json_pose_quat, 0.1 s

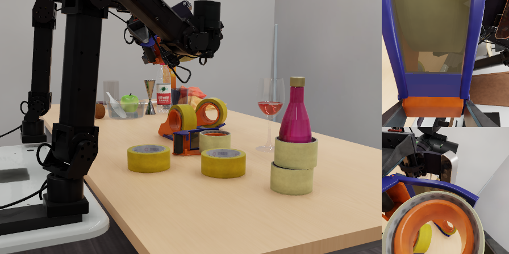R 362 6 296, 15 99 0, 86 -13 49, 87. L 291 74 277, -10 -90 -43, -49 -33 81, 60. Camera -103 -1048 288, 41 89 -18, 91 -42 0
{"right": {"position": [0.362, 0.006, 0.296], "rotation": [0.313, -0.402, -0.580, -0.635], "gripper": 0.087}, "left": {"position": [0.291, 0.074, 0.277], "rotation": [0.527, 0.809, -0.243, 0.096], "gripper": 0.060}}

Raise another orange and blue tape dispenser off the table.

{"right": {"rotation": [0.314, -0.400, -0.578, -0.638], "gripper": 0.047}, "left": {"position": [0.291, 0.074, 0.278], "rotation": [0.528, 0.808, -0.243, 0.095], "gripper": 0.088}}
